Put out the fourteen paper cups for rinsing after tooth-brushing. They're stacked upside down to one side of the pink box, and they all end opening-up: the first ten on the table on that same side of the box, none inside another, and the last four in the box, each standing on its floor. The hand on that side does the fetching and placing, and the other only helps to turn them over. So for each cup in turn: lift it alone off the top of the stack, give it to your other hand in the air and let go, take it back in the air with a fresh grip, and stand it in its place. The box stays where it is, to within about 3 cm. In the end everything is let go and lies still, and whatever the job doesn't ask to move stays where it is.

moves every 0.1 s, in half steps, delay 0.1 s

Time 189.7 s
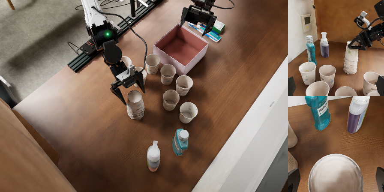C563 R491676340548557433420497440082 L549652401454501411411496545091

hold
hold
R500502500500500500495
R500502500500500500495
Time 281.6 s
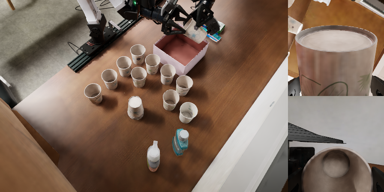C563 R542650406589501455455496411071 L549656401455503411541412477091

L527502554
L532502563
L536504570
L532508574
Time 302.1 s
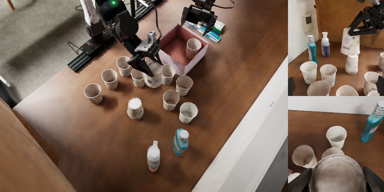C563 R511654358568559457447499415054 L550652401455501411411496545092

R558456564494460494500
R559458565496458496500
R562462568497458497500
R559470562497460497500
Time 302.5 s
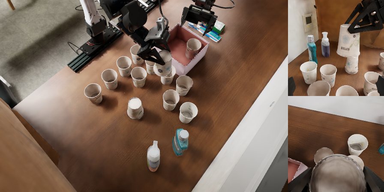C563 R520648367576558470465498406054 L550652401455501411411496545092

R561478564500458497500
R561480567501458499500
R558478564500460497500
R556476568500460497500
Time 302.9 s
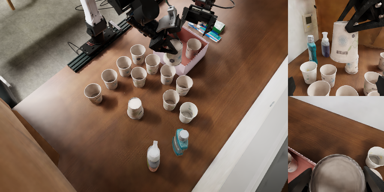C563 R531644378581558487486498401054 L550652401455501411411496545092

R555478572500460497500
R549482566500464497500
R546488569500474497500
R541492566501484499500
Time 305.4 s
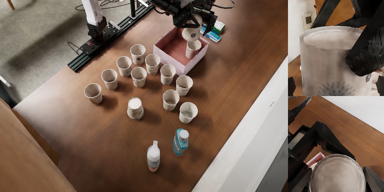C563 R549641403582557504506498400054 L549652401455501411411496545092

hold
hold
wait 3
L500500500500500500495
L500500500500500500495
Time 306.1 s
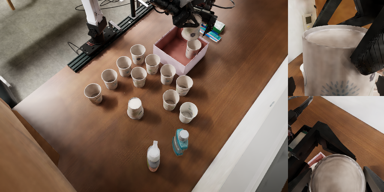C563 R548641403582557504506498400054 L549652401455501411411496545091

L501500499500500500490
L500498500500500500490
L500498500500500500490
L501500499500500500490
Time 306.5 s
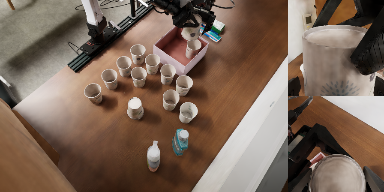C563 R548641403582557504506498400054 L549652401455501411411496545076

L501500499500500500490
L500500500500500500490
L503498500500500500490
L504500499500498500490
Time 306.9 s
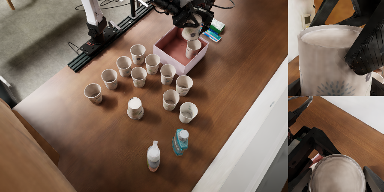C563 R549641403582557503506498400054 L549652401455501411411496545066

L504498499500498500495
L504500499500498500495
L504498499500498500495
L504500499500500500505
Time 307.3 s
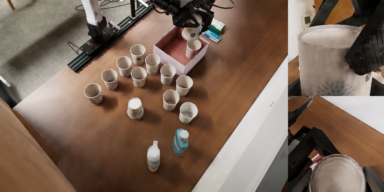C563 R549641403582557503506498400054 L549652401455501411411496545066

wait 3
R500500500500498500539
R500500500500498500539
R476482498500500500521
R451466494 L497492500
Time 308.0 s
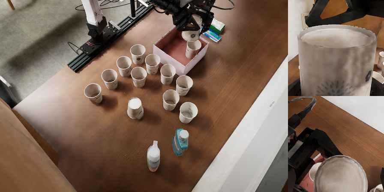C563 R548642404581558505507499400092 L549653401455502411411495545066

R448452494 L497492500
R446448493492506488500 L500492500
R446458496492510486500 L500492500
R455488502492522480500 L500492500519500540500
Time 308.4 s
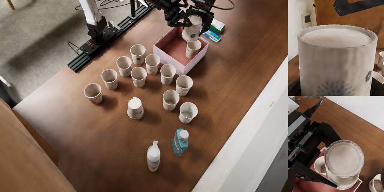C563 R538635405583555504505498400092 L549653401455502411411495545066

R470510501494532476500 L497494500540500583500
R479534501496542479500 L500494500559500618500
R482546501501546480500 L500494500567500635500
R482548495501550480500 L500494500571500642500
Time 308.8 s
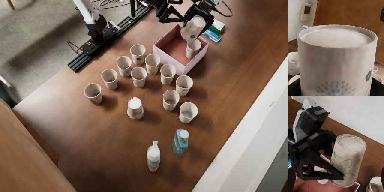C563 R534637409592539491493493401092 L550654401455502411423449538066

R479546490501552477500 L500494500574500648500
R481544485499556476500 L500494500575500649500
R478544482499556476500 L500494500575500649500
R497544470500552483500 L500494500575498649500
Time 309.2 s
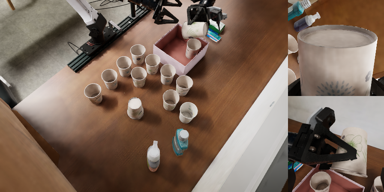C563 R533642413594525475476494403092 L550655401455502411469406513066

R511540456500546489500 L500494500574498645500
R514532457502536496500 L501494501554500609500
R515532461501524501500 L501490501532498569500
R516520468501516501500 L500490500516500537500
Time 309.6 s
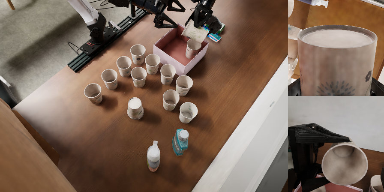C563 R535647411590518459460496409092 L549657401455503411534408479066

R522516471501512501500 L500490500507500519500
R522510474501510501500 L501490501503500509500
R519498474500510497500 L501490501
R519486474500510494500 L500490500
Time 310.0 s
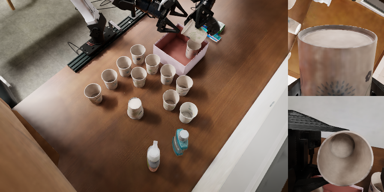C563 R538652410589521459459495409092 L549657401455503411541412476066

R519480474499508493500 L499492501
R522480474500508494500 L499492501
R520480475500508494500 L499494501
R516478479500508494500 L500494500
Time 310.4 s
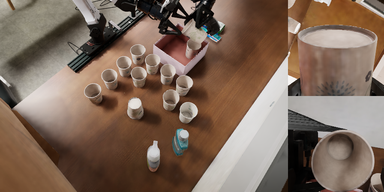C563 R540653408588521458458495410092 L549657401455503411542413475066

R510478482499506493500 L501494501
R509478483499506493500 L501494501
R509480483500506494500 L499494501
R507482485499506496500 L499494501
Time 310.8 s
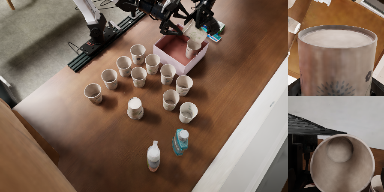C563 R541652407588520457457495410092 L549657401455503411542413476066

R505484487499506496500 L499494501
R503490492 L500494500
R502496493 L500494500
R499498493 L499496501
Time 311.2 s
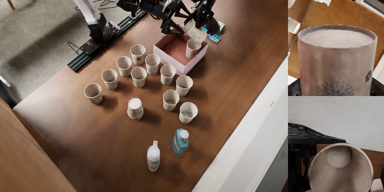C563 R542650407588519456456496410092 L549657401455503411542412476066

R499498496 L499496501
L499496501
hold
hold
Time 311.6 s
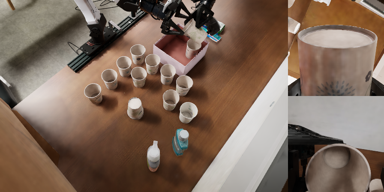C563 R542650406587518455455495411092 L549657401455503411542412476066

hold
hold
hold
hold
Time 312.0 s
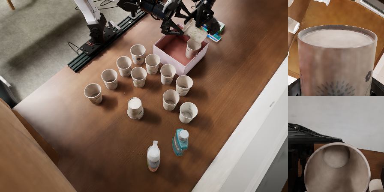C563 R542650406587518455455495411092 L549656401455503411541412476066

hold
R499500501500500500495
R499500501500500500495
R499500501500500500490
R500500503500500500490
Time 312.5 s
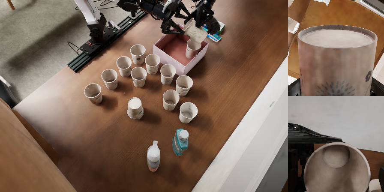C563 R542650406587518455455495411084 L549656401455503411541412476066

R500500500500500500490
R500500500500500500490
R500500500500500500490
R500500500500500500490
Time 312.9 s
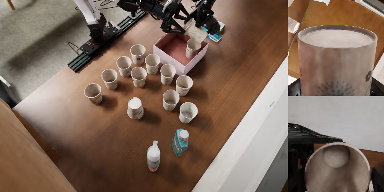C563 R542650406587518455455496411071 L549656401455503411541412476066

R500500500500500500490
R500500500500500500495
R500500500500500500495 L500502500500500500526
R500500500500500500495 L500502500500500500526
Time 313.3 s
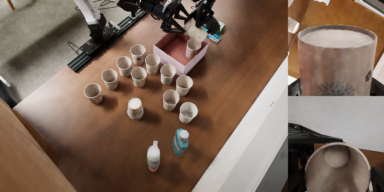C563 R542650406587518455455496411071 L549656401455503411541412476072

R500500500500500500505 L515502527500500500515
L528502553
L531506562
L536510570
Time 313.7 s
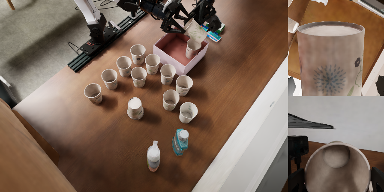C563 R542650406587518455455495411071 L551654405456502410541411478091

L533516576504504504500
L528516567504504504500
R501504501501494510500 L538512563504498504500
R504510502502490520500 L547508558506492506500
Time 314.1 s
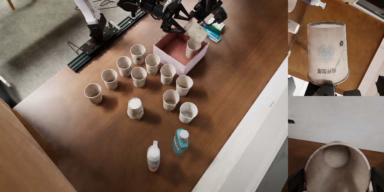C563 R542651406587520455455495411071 L559653416458501409541411480091

R506508503504486524500 L558506561506486506500
R508502503502484523500 L565506560506482506500
R508502506504480524500 L565510557507482507500
R510506507502480526500 L568512554507480507500
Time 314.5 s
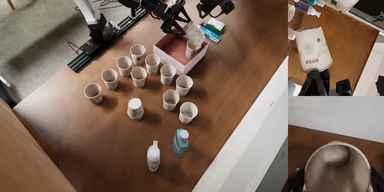C563 R542652405585533459459492409071 L569651424467500406542410485091

R511512506502478526500 L568512554507480507500
R513516507502478528500 L568512554507480507500
R510518507502478528500 L567512553504480507500
R511514509502478528500 L565512554504480507500
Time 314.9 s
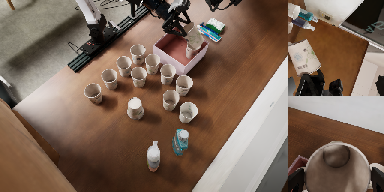C563 R543654405581548466467489406071 L582649433480501402544411491091

R510514507504478527500 L566514555505480509500
R511514506504478527500 L568510554505480509500
R510514507504478527500 L568508554504480507500
R510516507504478527500 L569504553503480506500
